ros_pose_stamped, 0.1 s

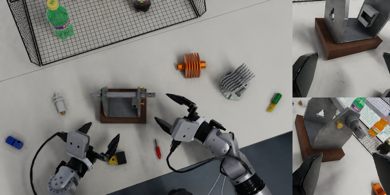R 322 -64 91, 71 68 -18, 65 -53 54, 64. L 298 99 51, 73 -61 -32, -56 -80 23, 82. Camera 87 22 917, 31 -5 -95, -17 -99 0
right_pose: {position: {x: 0.3220, y: -0.0643, z: 0.0910}, orientation: {x: -0.600, y: -0.482, z: -0.636, w: 0.057}}
right_gripper: {position: 0.0639}
left_pose: {position: {x: 0.2982, y: 0.0987, z: 0.0506}, orientation: {x: 0.791, y: -0.178, z: 0.521, w: 0.265}}
left_gripper: {position: 0.0818}

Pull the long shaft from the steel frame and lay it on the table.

right_pose: {position: {x: 0.3241, y: -0.0627, z: 0.0986}, orientation: {x: -0.479, y: -0.564, z: -0.670, w: -0.061}}
right_gripper: {position: 0.0415}
